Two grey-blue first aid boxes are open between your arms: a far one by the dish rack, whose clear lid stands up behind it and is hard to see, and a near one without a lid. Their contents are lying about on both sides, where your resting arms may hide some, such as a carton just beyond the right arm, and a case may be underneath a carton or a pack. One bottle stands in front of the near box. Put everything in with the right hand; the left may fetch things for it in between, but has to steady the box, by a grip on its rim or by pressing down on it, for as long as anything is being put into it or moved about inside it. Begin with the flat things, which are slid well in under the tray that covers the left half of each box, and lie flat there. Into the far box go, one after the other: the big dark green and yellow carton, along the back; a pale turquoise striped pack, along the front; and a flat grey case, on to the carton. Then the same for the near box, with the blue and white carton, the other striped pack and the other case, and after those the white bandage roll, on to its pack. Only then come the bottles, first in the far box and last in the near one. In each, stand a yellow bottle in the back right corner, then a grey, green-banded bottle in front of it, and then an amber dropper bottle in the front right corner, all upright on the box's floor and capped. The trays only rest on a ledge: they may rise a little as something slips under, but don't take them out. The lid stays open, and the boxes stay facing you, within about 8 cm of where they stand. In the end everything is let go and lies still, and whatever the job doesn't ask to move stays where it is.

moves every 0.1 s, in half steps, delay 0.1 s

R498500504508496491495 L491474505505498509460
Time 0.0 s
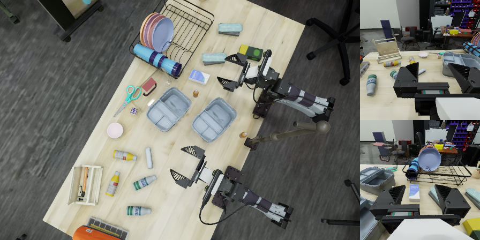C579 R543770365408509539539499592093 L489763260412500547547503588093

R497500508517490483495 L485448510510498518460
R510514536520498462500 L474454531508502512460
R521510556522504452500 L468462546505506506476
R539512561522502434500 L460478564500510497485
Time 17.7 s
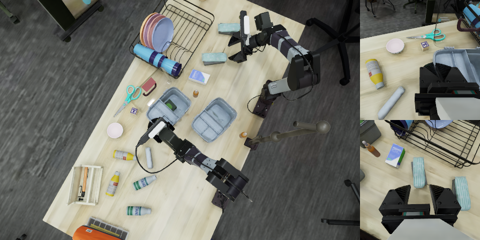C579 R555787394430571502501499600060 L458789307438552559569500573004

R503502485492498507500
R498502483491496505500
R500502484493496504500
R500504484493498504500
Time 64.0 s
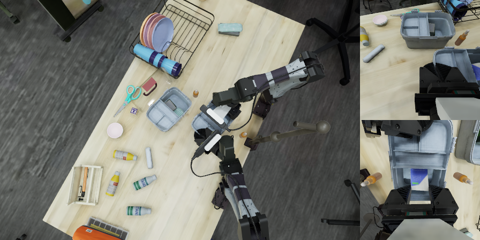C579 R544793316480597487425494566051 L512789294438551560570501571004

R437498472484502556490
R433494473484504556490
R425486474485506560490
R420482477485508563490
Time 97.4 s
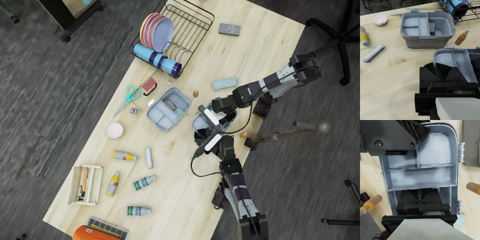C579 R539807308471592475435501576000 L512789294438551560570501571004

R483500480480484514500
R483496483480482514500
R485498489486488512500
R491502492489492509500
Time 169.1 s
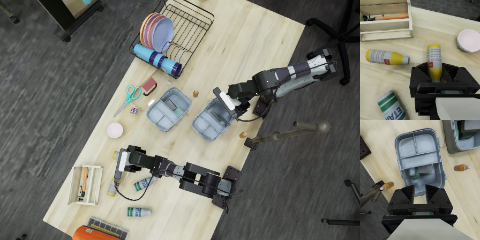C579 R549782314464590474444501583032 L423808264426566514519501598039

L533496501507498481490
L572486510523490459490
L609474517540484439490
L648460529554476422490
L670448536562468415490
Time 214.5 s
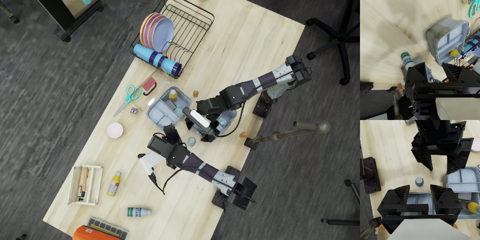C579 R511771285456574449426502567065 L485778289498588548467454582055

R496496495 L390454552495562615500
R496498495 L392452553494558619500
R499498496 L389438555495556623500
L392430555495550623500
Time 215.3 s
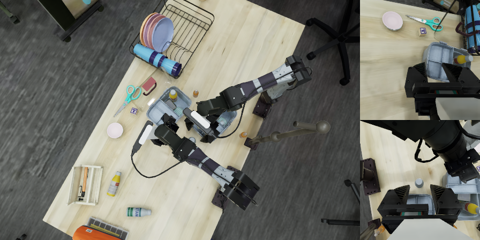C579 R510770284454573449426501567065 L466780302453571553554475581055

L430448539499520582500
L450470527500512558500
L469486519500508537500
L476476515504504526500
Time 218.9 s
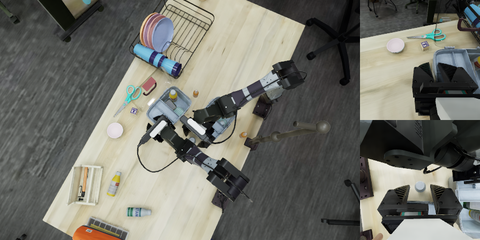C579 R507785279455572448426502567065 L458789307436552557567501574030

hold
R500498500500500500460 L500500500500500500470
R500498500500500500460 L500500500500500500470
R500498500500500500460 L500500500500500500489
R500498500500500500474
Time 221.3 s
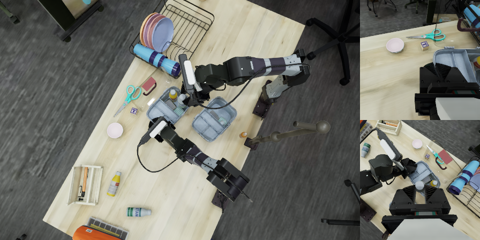C579 R494744322434574488484502599024 L458789307437552558567500574004

R479558552499526517490
R488544539499518517490
R491510526500512518490
R493490519502508517490
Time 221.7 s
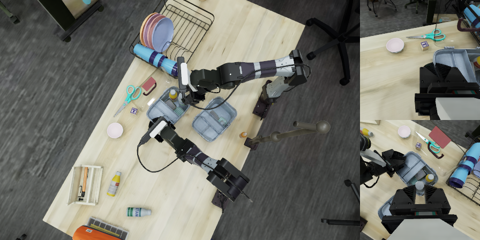C579 R495761327437578494493502600024 L458789307437552558567500574004

R489468515502506517490
R489460512500506518490
R492458512502504517490
R492460512502504517490
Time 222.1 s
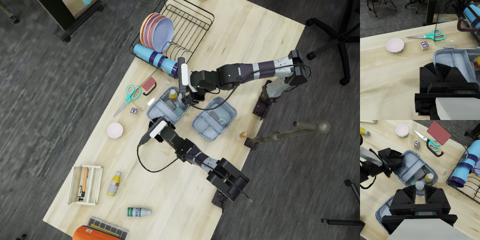C579 R495763328436577495494502600024 L458789307437552558567500574004

R495462512502504514490
R495464512502504514490
R495468510502504511490
R495480507501502510490
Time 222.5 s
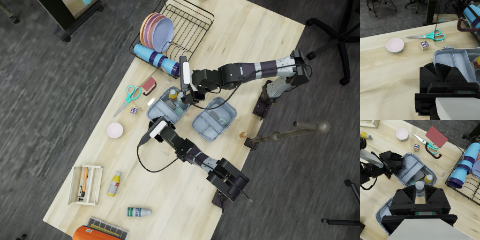C579 R494760329433575496495501600024 L458789307437552558567500574004

R495494504
hold
hold
hold
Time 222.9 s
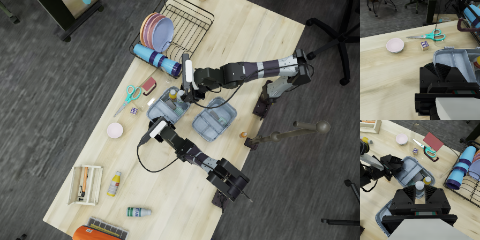C579 R494758330431572497496501600024 L458789307437552558567500574004

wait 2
R494508500500498503490
R487514500500498506490
R488532505
R488542505
R493550504
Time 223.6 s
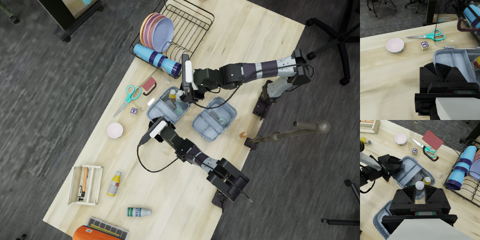C579 R493762331430571497497501600024 L458789307437552558567500574004

R494550502
R491546502500496503490
R489540502
R484534500
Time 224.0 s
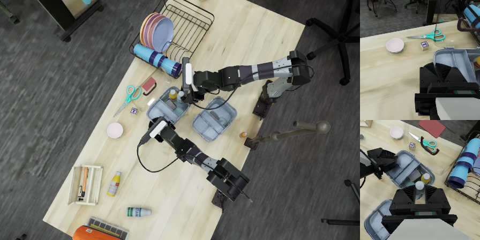C579 R494771333431572498498501600024 L458789307437552558567500574004

R486542499
R487548498
R489550496500496497490
R486544496
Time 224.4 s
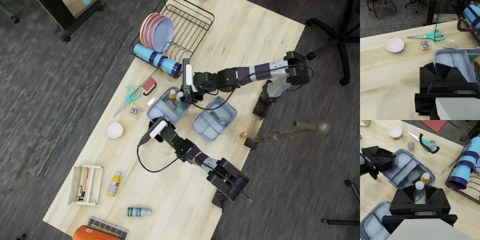C579 R493777333429571498498501600024 L458789307437552558567500574004

R486540496
R490536495
R496536495500496494490
R497528497
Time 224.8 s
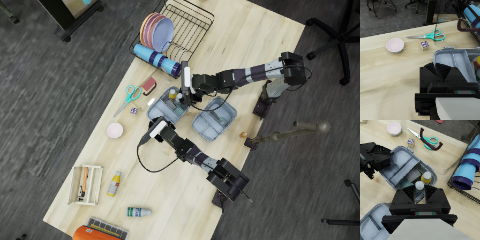C579 R492782333430571497498501600024 L458789307437552558567500574004

R497520497
R497514497
R499514496
R499514496
R498512494
R499512496
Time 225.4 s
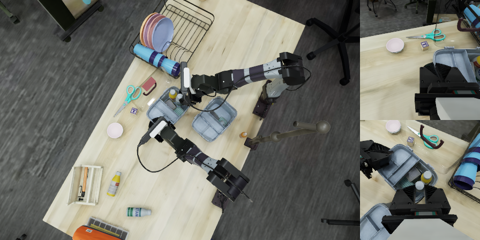C579 R492783333431572497497501600024 L458789307437552558567500574004

R499508498
hold
hold
hold
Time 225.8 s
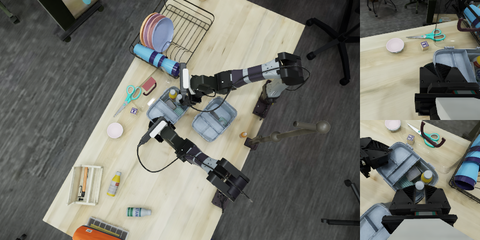C579 R492785333432573497496501600024 L458789307437552558567500574004

R499498498500500500514
R499498498500500500512
R499498498500500500510
hold
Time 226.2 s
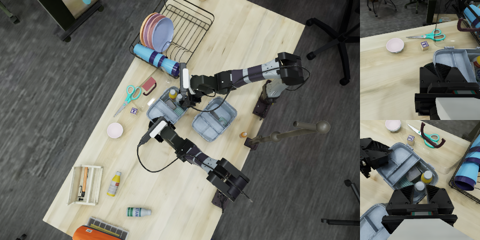C579 R492784333431573497496501600036 L458789307437552558567500574004

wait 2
R508496501500500494500
R517492501499500490500
R529474497498500486500
R539460490494500481500
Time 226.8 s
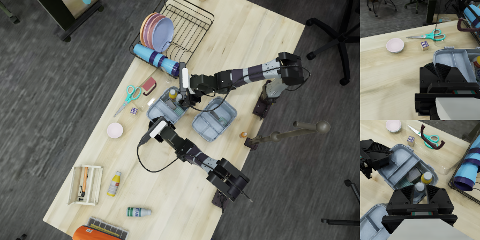C579 R492783333433574497496501600035 L458789307437552558567500574004

R572458473487498472500
R602458460480498464500
R639470444479500457500
R661482430480500452500
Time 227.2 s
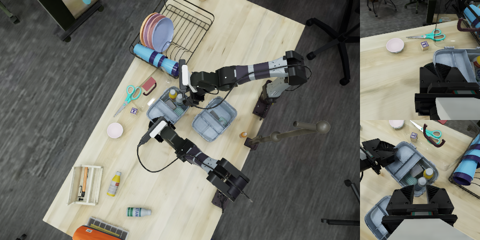C579 R500775329441580492496507600035 L458789307437552558567500574004

R675498424486504449500
R679506429491506450500
R678514434498510452500
R677518443504514455500
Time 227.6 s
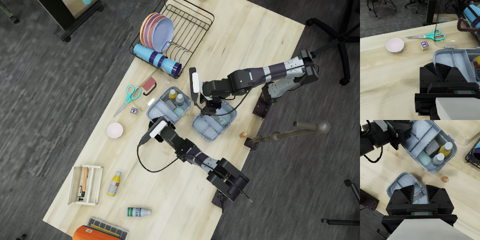C579 R519772316456588484494514599035 L458789307437552558567500574004

R676524450512518458500
R675532458517522462500
R664538465521520466500
R652538475523518472500
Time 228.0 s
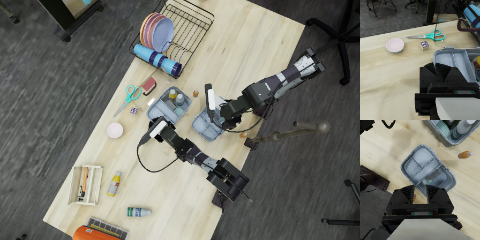C579 R542772300470594484494515599035 L458789307437552558567500574004

R633532483524518479500
R620526492525518486500
R601522501523514490500
R583522505523512493500
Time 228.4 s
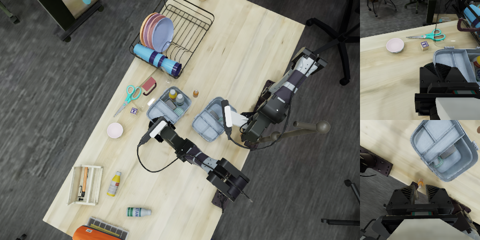C579 R563775289479597489493510599035 L458789307437552558567500574004

R557520514522508495500
R537516518520504499500
R518508527517504501500
R509504532515504503500
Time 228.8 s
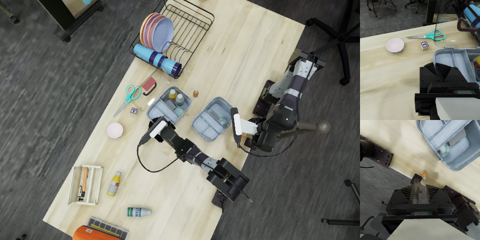C579 R572777285482598492493507599035 L458789307437552558567500574004

R503504534515506503500
R503504534514504501500
R502504533513504502500
R503502531513502502500
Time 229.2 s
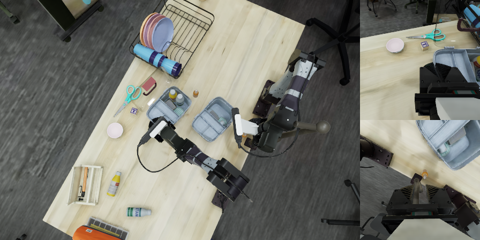C579 R572777285482598493494506600035 L458789307437552558567500574004

R503502529513502502500
R504502523508502501500
R502502514
R501502507
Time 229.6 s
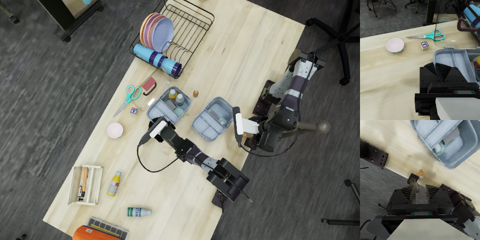C579 R572777288481598498494501600035 L458789307437552558567500574004

R501502504
hold
hold
R496512495497500503517
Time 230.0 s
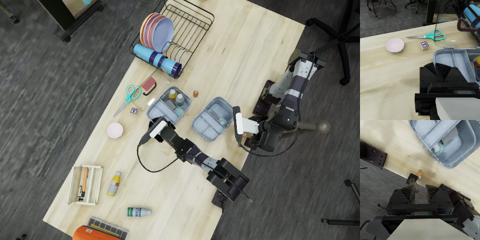C579 R572777288481598498495501600035 L458789307437552558567500574004

R491522487494500502517
R487540482493500504510
R485554476491498505500
R489562481493498504500
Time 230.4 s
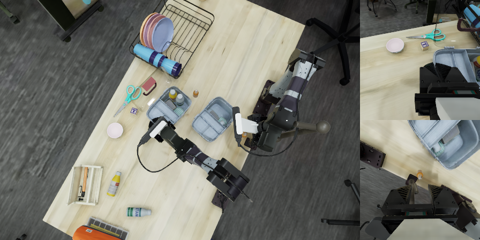C579 R573782289481598499495500600052 L458789307437552558567500574004

R489560484494498502500
R491544489496498501500
R495534494498498501500
R496520493
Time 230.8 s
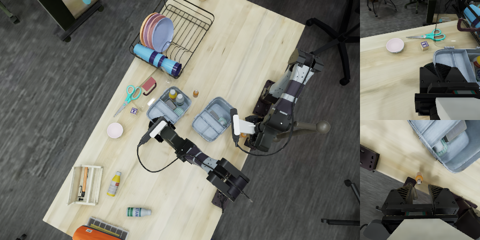C579 R572791290481598499495500600052 L458789307437552558567500574004

R496512493
R495506491
R496504493
R496504495
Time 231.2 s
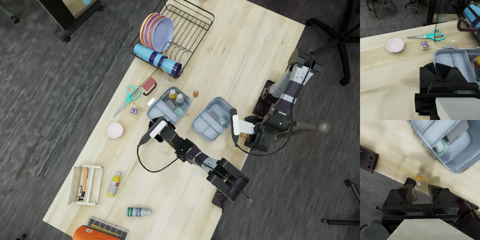C579 R572792290480598499495500600052 L458789307437552558567500574004

R496504495
R496506495
R497504497
R499504498
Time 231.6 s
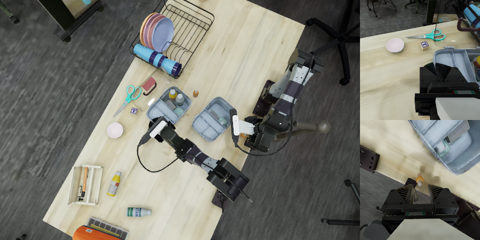C579 R572792289480598498495501600052 L458789307437552558567500574004

hold
hold
hold
hold
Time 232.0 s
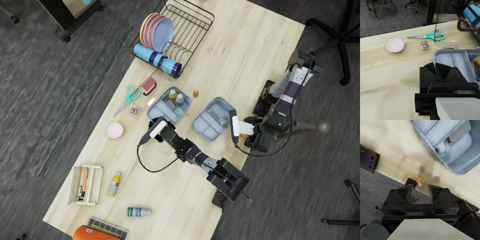C579 R572793289480598498494500600052 L458789307437552558567500574004

R501500502500500500460
R501500502500500500460
R501500502500500500467
R500500500500502500484
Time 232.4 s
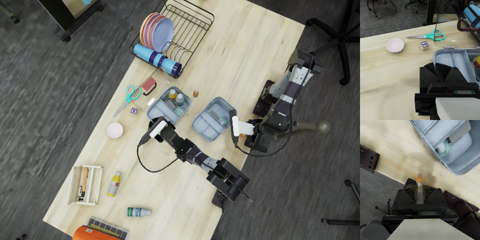C579 R572793289480598498494500600016 L458789307437552558567500574004

R500500500500502500486
R500500500500502500486
R500500500500502500486
R502480514503500497490
R506460529509500495490
R493416532504502499490
R480376525495500504490
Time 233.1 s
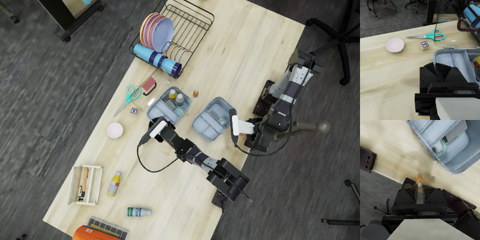C579 R572790292482598503495496600015 L458789307437552558567500574004

R452350520485502513490
R437344528482502516490
R423366539486506517490
R416384543489506518490
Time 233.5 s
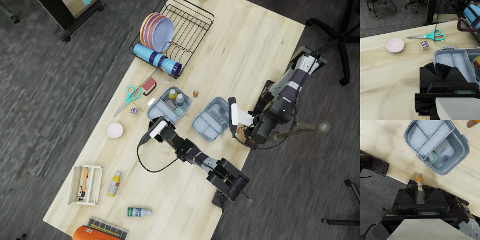C579 R562769293475597494501506600015 L458789307437552558567500574004

R413412543493506514490
R409428541495506512490
R395448540498506510490
R385458544498508507490
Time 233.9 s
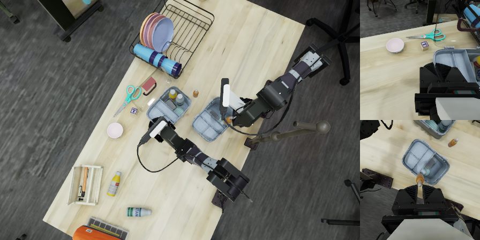C579 R545755304466594496513509599015 L458789307437552558567500574004

R371470550498512504490
R362478555498514501490
R368498555498514494490
R374512553498516491490
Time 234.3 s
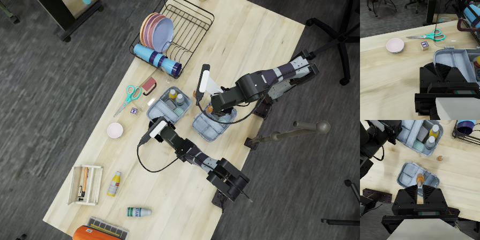C579 R525754315467594503525506597015 L458789307437552558567500574004

R395528543498514486490
R411536537497512484490
R431538524496508483490
R446536517494506484490
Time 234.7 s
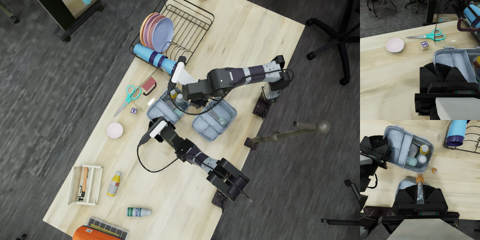C579 R507761325477597509537500593015 L458789307437552558567500574004

R461524504494502490490
R472514498493500495490
R485500492494498500490
R491492489493498501490
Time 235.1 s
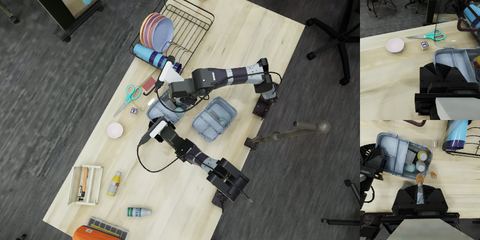C579 R500767328483598510540497592015 L458789307437552558567500574004

R492490488493498504490
R492492488494498502490
R494494487493498501490
R495494488493498501490
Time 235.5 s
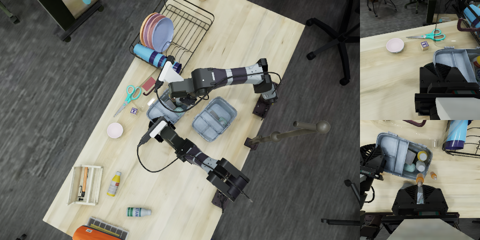C579 R500767328484598510540497592015 L458789307437552558567500574004

R495494488494498502490
R496496493
R496498495
R497498497
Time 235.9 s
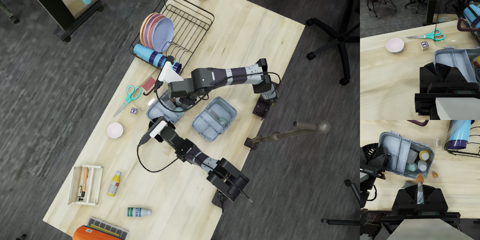C579 R500766327483598508539499592015 L458789307437552558567500574004

hold
hold
hold
hold
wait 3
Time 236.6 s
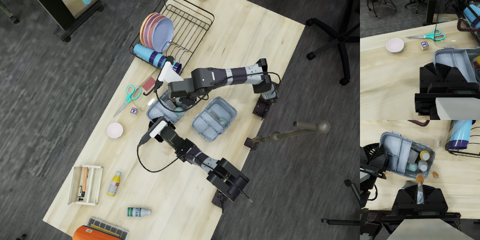C579 R500766327483598507539500592015 L458789307437552558567500574004

hold
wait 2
R490508501500500503490
R479516500499502508490
R482536500499500508490
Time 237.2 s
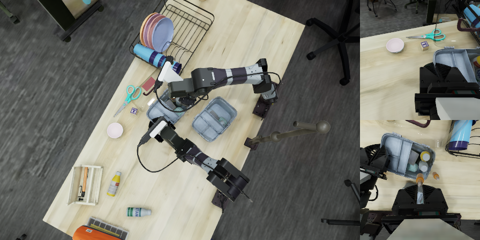C579 R498767326481598507539501592015 L458789307437552558567500574004

R490550501
R497544503500500506490
R494530502499500508490
R491522502499502511490
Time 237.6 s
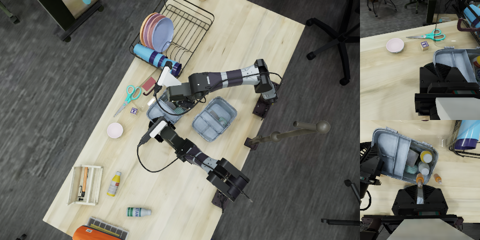C579 R499779326485599507539499592015 L458789307437552558567500574004

R494522502498502510490
R497524503499502508490
R494524502498502507490
R496520501500502506490
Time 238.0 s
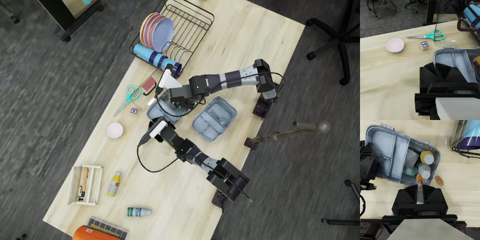C579 R499784327484598507539499592015 L458789307437552558567500574004

R494518502500502506490
R496518501
R498522501
R501516502
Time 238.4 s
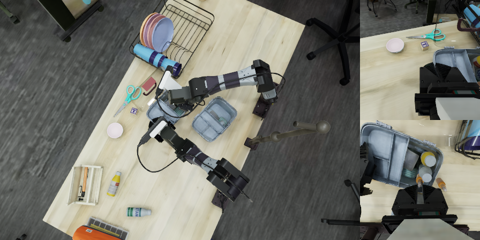C579 R499789327483598507539500592015 L458789307437552558567500574004

R507512502500500500490
R504504502
R504498502
R504498502
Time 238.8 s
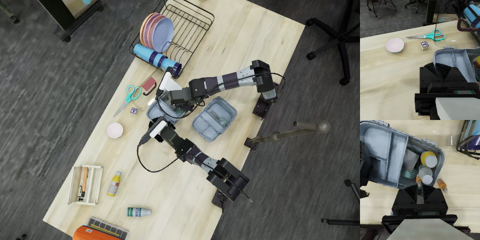C579 R499791327483598507539500592015 L458789307437552558567500574004

R507498502
R507498502
R507498502
R505496503
R504494502
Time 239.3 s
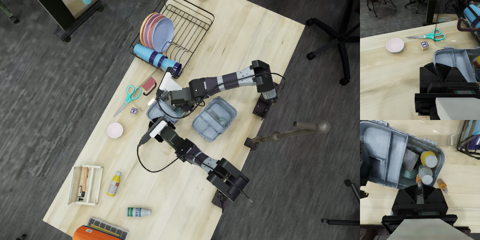C579 R499792327484598507539500592015 L458789307437552558567500574004

R501492502
R500492500
R500494500
hold
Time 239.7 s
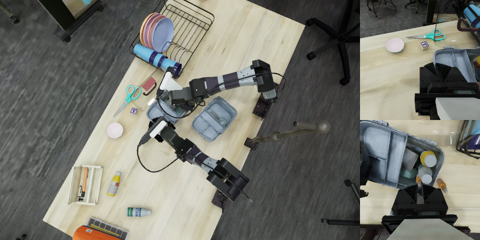C579 R499791327483598507539500592015 L458789307437552558567500574004

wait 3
R500500500500500500514
R500498500500500500506
hold
hold
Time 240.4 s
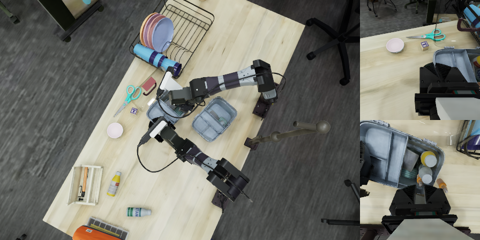C579 R499791327483598507539500592021 L458789307437552558567500574004

hold
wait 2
R510490502502502496500
R518478503502502493500
R517454504502500493500
